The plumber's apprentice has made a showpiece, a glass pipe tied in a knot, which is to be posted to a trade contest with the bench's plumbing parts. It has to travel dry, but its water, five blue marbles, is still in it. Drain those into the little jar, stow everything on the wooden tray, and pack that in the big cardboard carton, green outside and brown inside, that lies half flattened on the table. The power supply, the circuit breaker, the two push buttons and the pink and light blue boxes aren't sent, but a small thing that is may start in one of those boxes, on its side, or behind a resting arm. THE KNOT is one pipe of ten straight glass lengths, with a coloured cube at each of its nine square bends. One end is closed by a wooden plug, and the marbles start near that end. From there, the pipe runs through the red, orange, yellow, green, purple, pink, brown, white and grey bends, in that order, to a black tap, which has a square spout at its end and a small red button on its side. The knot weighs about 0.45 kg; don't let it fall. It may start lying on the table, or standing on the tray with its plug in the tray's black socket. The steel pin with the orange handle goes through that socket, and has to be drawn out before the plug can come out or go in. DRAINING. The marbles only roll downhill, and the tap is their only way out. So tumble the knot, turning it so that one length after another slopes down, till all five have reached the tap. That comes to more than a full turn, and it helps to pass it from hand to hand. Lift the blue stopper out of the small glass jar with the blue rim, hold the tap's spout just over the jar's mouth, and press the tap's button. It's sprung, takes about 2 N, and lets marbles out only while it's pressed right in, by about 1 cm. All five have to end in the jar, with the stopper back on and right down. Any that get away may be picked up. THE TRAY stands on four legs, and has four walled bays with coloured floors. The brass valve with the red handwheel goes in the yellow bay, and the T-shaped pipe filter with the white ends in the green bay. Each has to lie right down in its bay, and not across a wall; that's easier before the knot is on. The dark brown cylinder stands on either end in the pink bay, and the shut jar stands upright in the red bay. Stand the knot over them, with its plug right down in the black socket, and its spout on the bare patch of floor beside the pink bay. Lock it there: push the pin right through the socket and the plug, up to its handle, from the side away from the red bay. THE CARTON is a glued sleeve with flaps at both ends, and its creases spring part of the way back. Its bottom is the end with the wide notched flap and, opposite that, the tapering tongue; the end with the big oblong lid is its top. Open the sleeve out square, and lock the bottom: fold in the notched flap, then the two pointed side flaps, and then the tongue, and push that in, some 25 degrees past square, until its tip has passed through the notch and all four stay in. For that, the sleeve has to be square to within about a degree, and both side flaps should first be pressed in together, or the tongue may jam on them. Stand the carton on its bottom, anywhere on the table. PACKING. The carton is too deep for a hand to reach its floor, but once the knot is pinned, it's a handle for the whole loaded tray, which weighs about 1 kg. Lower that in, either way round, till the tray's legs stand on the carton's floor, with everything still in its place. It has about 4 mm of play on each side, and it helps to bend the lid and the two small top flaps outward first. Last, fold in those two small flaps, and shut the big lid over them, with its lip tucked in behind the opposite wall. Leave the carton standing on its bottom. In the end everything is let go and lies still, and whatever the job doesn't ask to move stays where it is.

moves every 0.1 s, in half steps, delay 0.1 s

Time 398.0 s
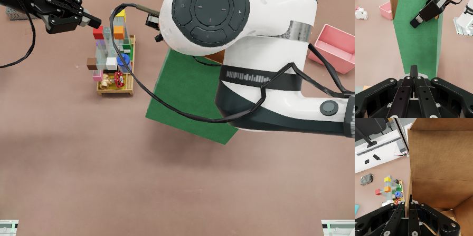C567 R499624353492577563595524482004e608541260 L462615351581559498504492400000e363536249

R422548484517486474496 L486464512520510498500
R420552484519484472496 L492470508516506496500
R430550488517486476496 L494474504512506496500
R428562486517486476496 L494476504510504496500
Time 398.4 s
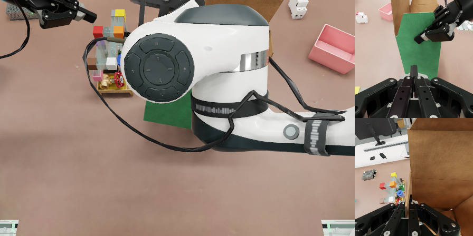C567 R488628350494571570599515494004e599545263 L461613352581559498500496400000e363536249

R432568487517488476496 L494476504510504496500
R450558491512492480496e439540529 L496476504510504496500
R460564493510496484496e447538527 L496476502508502496500
R470562497506498488496 L498482500
